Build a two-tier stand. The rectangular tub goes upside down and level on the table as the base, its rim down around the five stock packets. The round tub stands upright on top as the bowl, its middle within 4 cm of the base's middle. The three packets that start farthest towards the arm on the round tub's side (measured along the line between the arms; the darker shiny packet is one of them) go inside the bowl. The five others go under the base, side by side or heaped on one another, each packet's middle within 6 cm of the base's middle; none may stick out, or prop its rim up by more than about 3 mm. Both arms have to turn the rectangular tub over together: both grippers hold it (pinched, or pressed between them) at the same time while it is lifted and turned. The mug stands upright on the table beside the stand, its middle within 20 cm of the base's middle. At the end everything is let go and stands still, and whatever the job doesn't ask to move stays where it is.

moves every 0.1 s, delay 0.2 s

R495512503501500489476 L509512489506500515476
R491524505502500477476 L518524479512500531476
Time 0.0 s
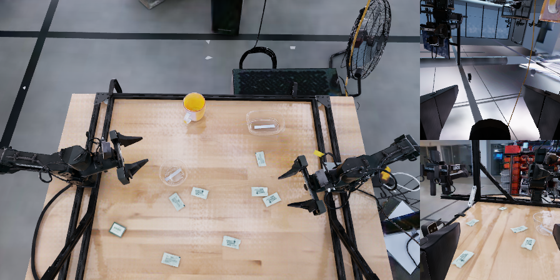C566 R555717301403500477477500597080 L447714337594498533468511594080

R490527507502501469486 L520525476517503540485
R490526507503501466500 L520526477517506543500
R490525507503502465500 L518526477517511545500
R491525506503502465500 L516524478516513545500
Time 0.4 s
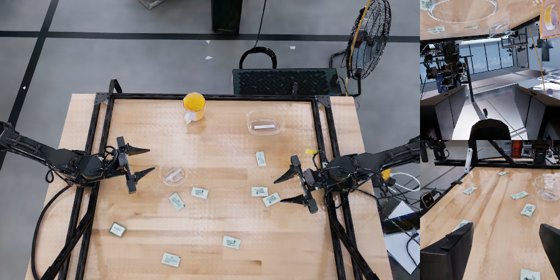C566 R552726304408532479479505598056 L453723329589532532473480594057

R492524506504503465500 L515522479513517544500
R492523507505504465500 L515523479510520544500
R492524506505505465500 L515523480507523543500
R492525507505505465500 L515523478504525543500
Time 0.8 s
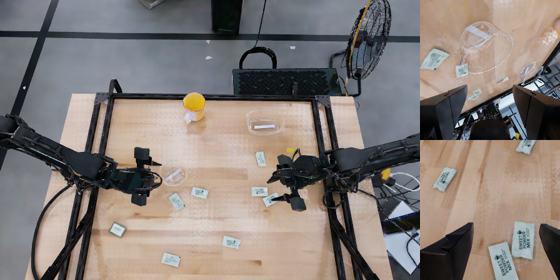C566 R550740307441580486487509599056 L460736319554579528521455587057

R492526508506506465500 L515525477501526542500
R491528508506506466500 L516526476498527541500
R491528508505504475500 L516530476495523533500
R490526508504502484500 L516534477494518525500
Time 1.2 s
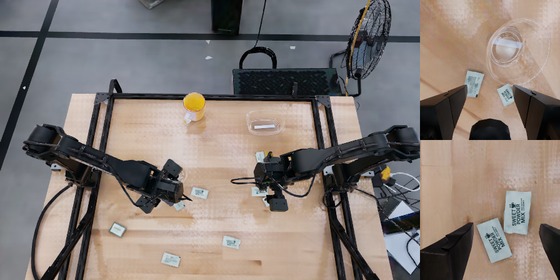C566 R548749310480598495498505600056 L465745311514597520565476572057

R491521506502501493500 L511532486497509512500
R491517505 L506527493499503503500
R495509502 L503515497
R497502500 L502504499
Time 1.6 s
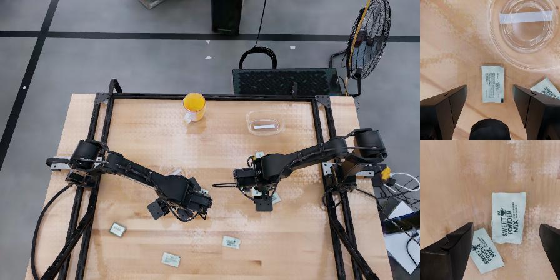C566 R545759313501600500503500600056 L469758304487598513582503557057

R497499500
R497499499
R498499499
hold
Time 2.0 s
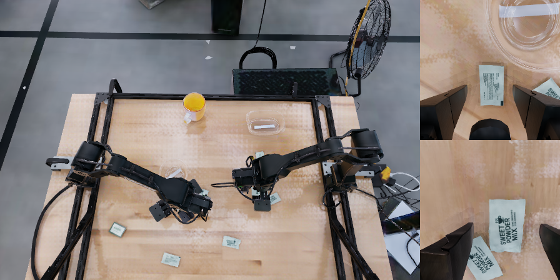C566 R544760313500600500503500600056 L470761304488598513582502557057

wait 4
R500501500 L501502500
R500503501 L500504501
R501505501500502500500 L499505501
R500505501 L499505501
R500504501 L500504500
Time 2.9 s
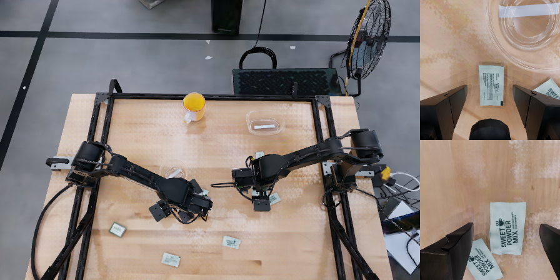C566 R544761313500600500502500600056 L470761304489598513582502557057

R500504501 L500504501
R500504500 L499504501
R500505500 L499505501
R500505500 L499505501
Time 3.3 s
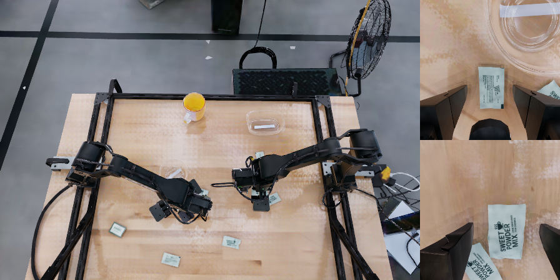C566 R544763313500600500504500600056 L469763304489598513582502558057

R500504500 L500504500
R500500500 L500500500
R500500500 L500500500
hold
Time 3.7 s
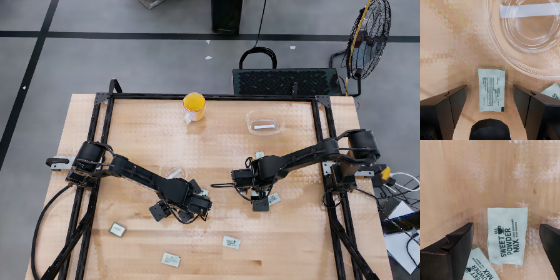C566 R544764313500600500504500600056 L469764304489598513582501558056

hold
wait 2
R500502500
R501504500
R501505500
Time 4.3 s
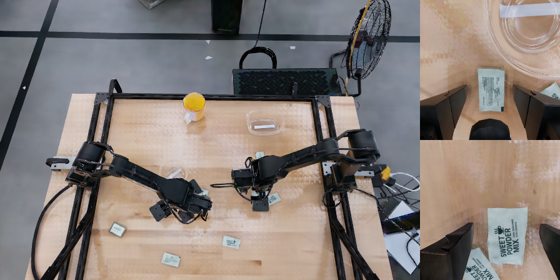C566 R544764313500600500504500600056 L469764304489598514582501558056

R501505500
R500500500
hold
hold
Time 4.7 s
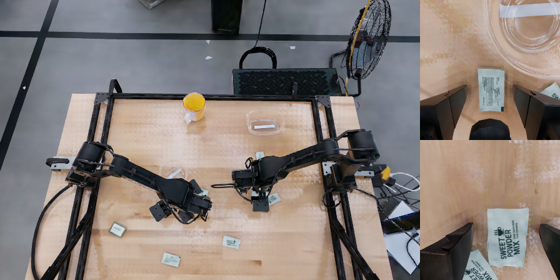C566 R544765313500600500504500600056 L469764304489598514582501558056

hold
hold
hold
L500499500
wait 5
R500499500500500501470 L500500500500500500471
R500499500500500501470 L500499500500500500471
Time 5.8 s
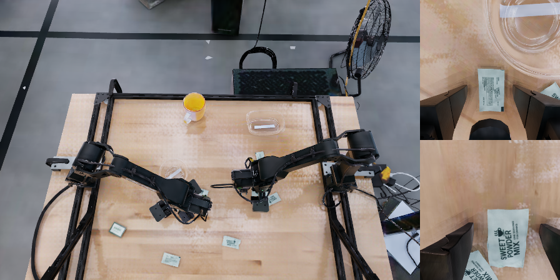C566 R544765313500600500504500600056 L469764304489598514582501558056

R500499500500500500482 L500499501500500500481
R501500499500500500495
R500500500500500500495
R500500500500500500495
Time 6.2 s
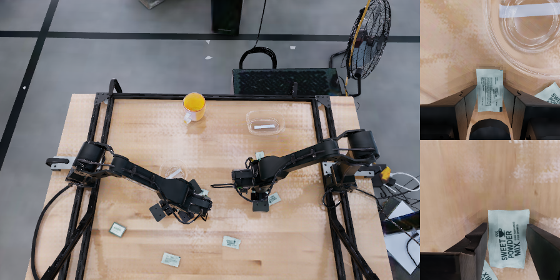C566 R544765313499600500504500600032 L470764304489598514582501558031

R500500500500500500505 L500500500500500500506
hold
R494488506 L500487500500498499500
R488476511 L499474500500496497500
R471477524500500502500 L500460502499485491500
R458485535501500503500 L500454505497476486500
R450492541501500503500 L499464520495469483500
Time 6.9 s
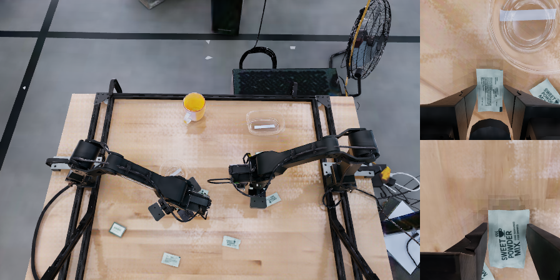C566 R540759317499600500504500600032 L469757304491599513579499561031

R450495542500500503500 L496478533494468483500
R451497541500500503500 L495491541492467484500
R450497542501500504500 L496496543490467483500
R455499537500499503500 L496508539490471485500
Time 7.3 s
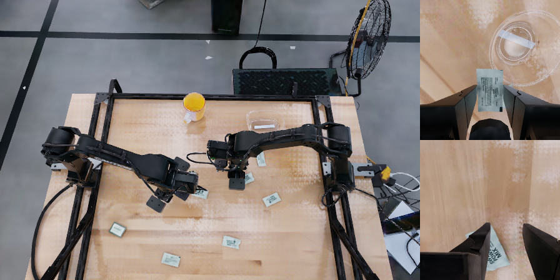C566 R521757332495600500505500600027 L468744314509599507546489588031

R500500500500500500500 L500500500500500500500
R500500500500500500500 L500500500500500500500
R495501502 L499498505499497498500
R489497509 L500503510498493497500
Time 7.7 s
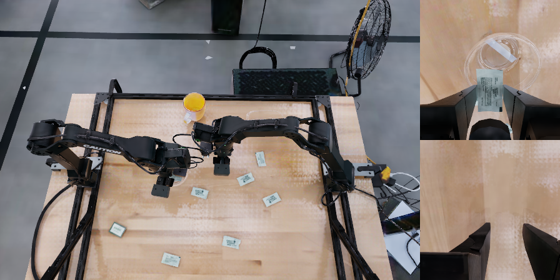C566 R511757341493600500504500600027 L468744322520598503523492597030

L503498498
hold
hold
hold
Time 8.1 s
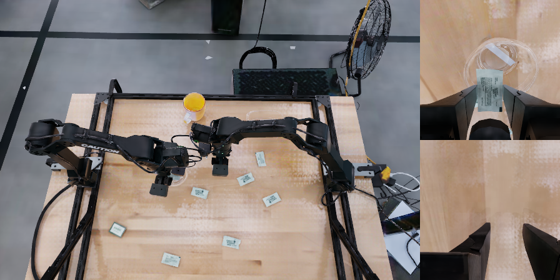C566 R509757342492600500504500600027 L467745324521598503518493598030

hold
R514501491500495499529
R527501480501491499529
R539502471502481497518 L500508503501506503500
R544502468502472495500 L500516505502513506500
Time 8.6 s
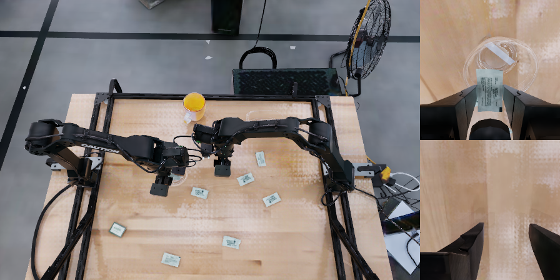C566 R512757340493600500501500600046 L467745324521598503518493598030

R541505472501473495500 L500519506502520510500
R535507475501477496500 L501517506502523511500
R523512484501487498500 L500517505501524511500
R514516490500493499500 L499517505500523510500
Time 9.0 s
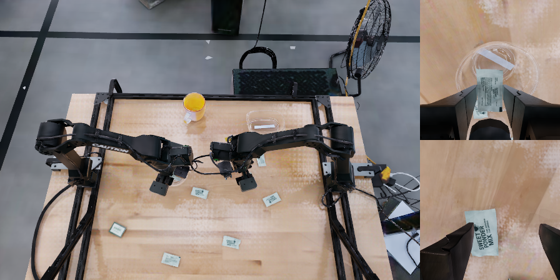C566 R530758328499600499465500594056 L468751326510599501542495591030

R506516496 L499514505500516507500
R502513498 L500512504500509504500
R500509500 L500507502500503502500
R500506500 L500503501
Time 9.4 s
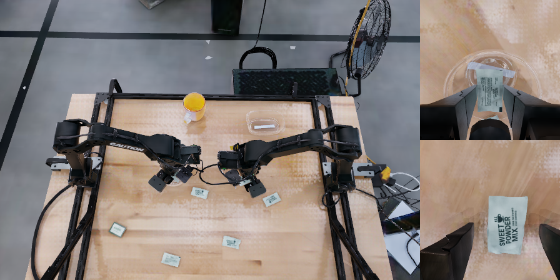C566 R534763325500600499459500591056 L467756328501600499561500579030

R500503500
hold
hold
hold
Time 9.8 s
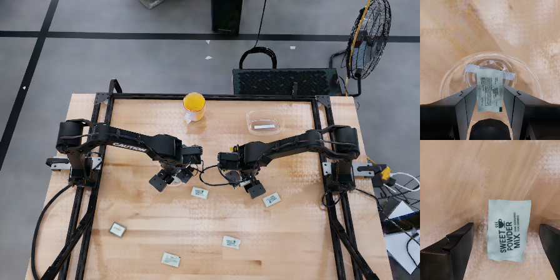C566 R534765325500600499459500591056 L468758328500600499563501578030

R500501500500500500471 L500484497500499500526
R500501500500500500470 L499468494500499500526
R500501499500499499482 L499467470499496500518
R501501499500499499493 L499476449499493500500
R495488504500501500494 L500489435499490500500
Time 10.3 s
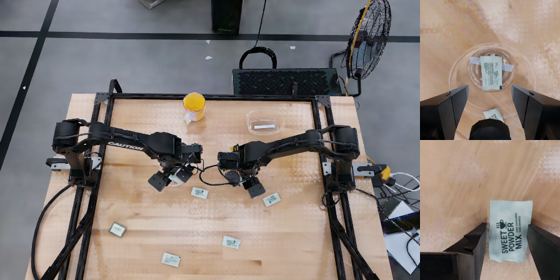C566 R534765325499600500459500591033 L467749324500600499561501579056

R490476508500503500494 L499499433499488500500
R473476522500509501504 L499505432499487500500
R460483532500514501500 L500506432499487500500
R453491539500518501500 L499506432499487500500
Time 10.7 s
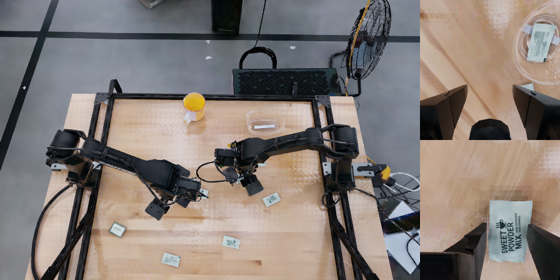C566 R530760328500600499462501592033 L467747301500600499550501587056

R453495538500519500500 L500506432498487500500
R457499535500517500500 L500507437499489501500
R461500532500515500500 L499508442499491501500
R469507525500511500500 L500514454499493500500
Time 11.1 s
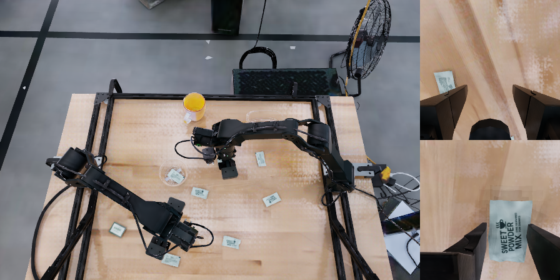C566 R510757343500600499488501599033 L467750271500600499532501595056

R475511521500509500500 L499520463499495500500
R485516512500504500500 L501523480
R494518505 L501523492
R499511502 L501519498
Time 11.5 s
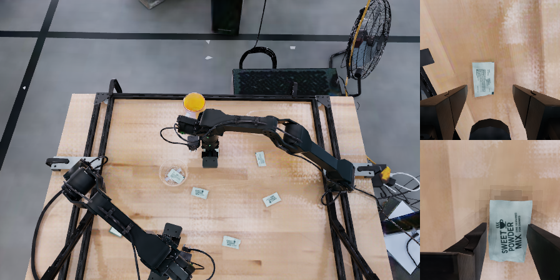C566 R500761351500600499499501600033 L466756257500600499526501597056

R499503501 L500514499
L500509500
L500506500
L500503500
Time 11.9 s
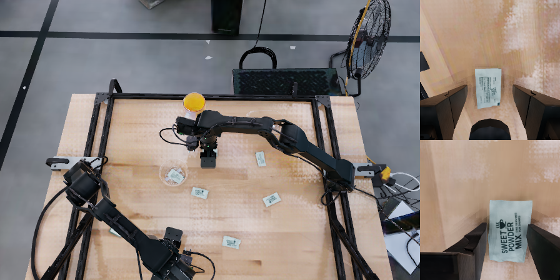C566 R499765351501600499500501600033 L467763256500600499525501597056

hold
hold
hold
L499500501501500501471
L500500500500500500471
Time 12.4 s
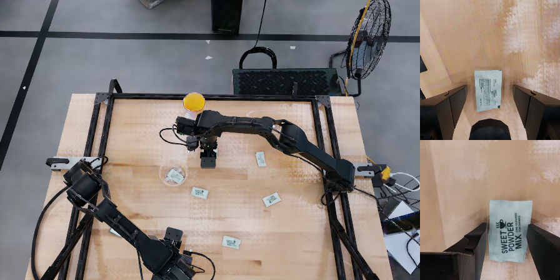C566 R499765351501600499500501600033 L467764256500600499525501597056

L500500500500500500481
L500499500500500500495
L500500500500500500495
hold
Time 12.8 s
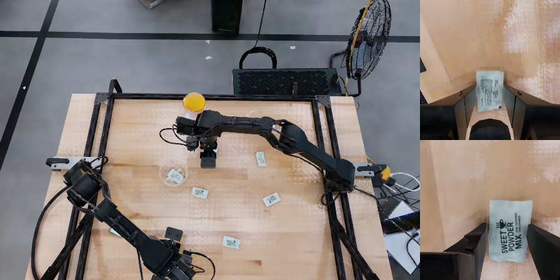C566 R499765351501600499500501600033 L467764256500600499525501597032

L500500500500500500506
hold
R508488494500500500523 L500485503
R517476486500499500523 L499471506
R535480472501496501516 L499466525500495500500
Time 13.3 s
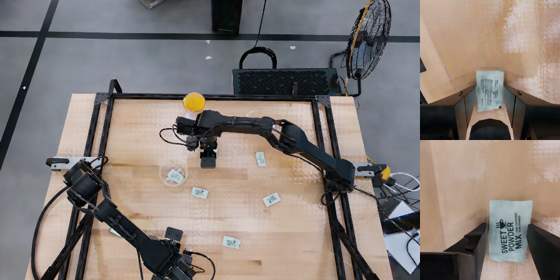C566 R500764351501600499500501600036 L467763256500600499525501597032

R548490461501493500500 L499470543500489500500
R555499455500490500500 L500480556500484500500
R554500455500488500500 L499487560500482500500
R557502455500487500500 L499493564500480500500
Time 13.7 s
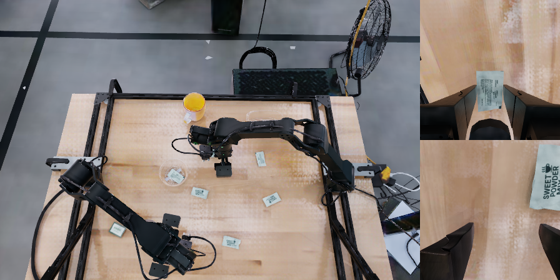C566 R515757339500600500492500600056 L466751268500600499516501599032

R555502455500487500500 L500493563499479500500
R553502457500489500500 L500495563500479500500
R550502459500491500500 L499494563500478500500
R544504465499493500500 L499495562500480500500
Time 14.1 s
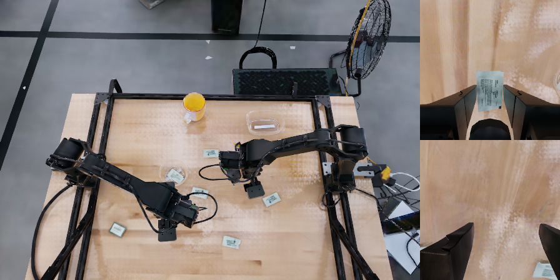C566 R537757321500600500475500597056 L466748293500600499488501599032

R538506470499495500500 L499494562499481500500
R525511480 L499501555500484500500
R515517487 L499509549500487500500
R505515495 L500520531500492500500
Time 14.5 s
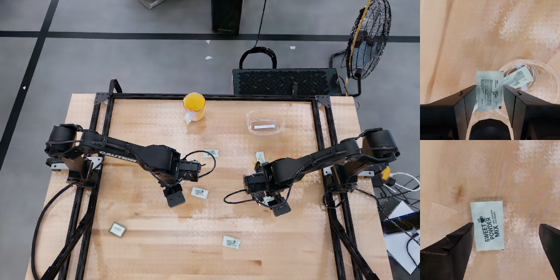C566 R554758308500600499466501594056 L466746318500600499461501592032

R501513498 L500527519500496500500
R500509500 L501526508
R501506500 L501521503
R500503500 L500511500
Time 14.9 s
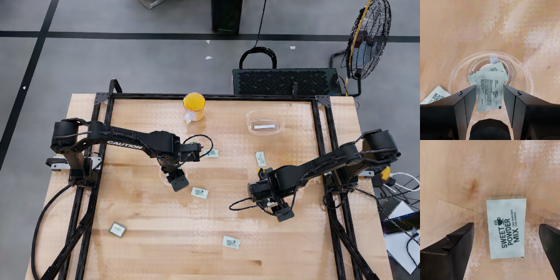C566 R556764306500600499466501594056 L466753329501600499452501587032

L500504499
hold
hold
hold
